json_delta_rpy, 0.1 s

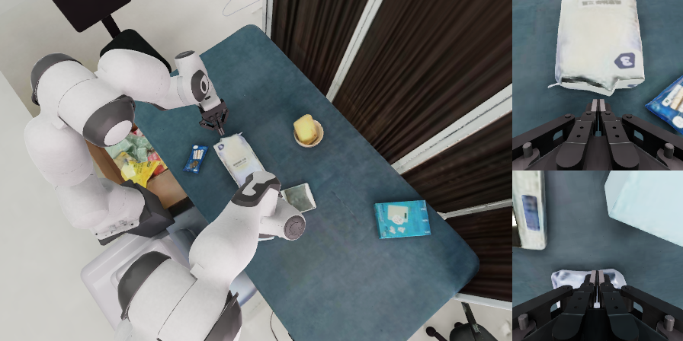R 444 -13 63, 0 50 -87, -100 3 1, 1. L 458 301 62, -1 -50 -86, -100 2 0, 1. Camera 311 -193 1189, 15 24 -96, 84 -54 0

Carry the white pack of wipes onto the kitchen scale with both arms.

{"right": {"position": {"x": 0.3, "y": 2.3, "z": -2.1}, "grip": 0.00}, "left": {"position": {"x": 0.0, "y": -2.4, "z": -1.9}, "grip": 0.00}}
